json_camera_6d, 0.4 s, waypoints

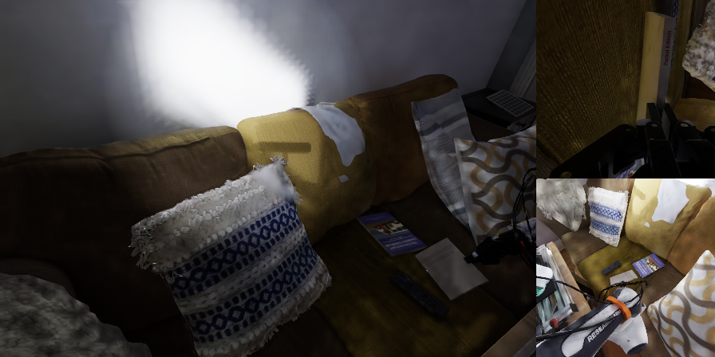R 644 262 1030, -87 46 19, -48 -67 -57, 8. Camera 999, 8 -82 -56
{"arm": {"position": [0.644, 0.262, 1.030], "rotation": [0.132, 0.582, -0.802, -0.481, -0.670, -0.565], "gripper": 0.008}}

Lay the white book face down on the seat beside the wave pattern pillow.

{"arm": {"position": [0.637, 0.285, 1.048], "rotation": [0.129, 0.567, -0.814, -0.343, -0.745, -0.573], "gripper": 0.000}}
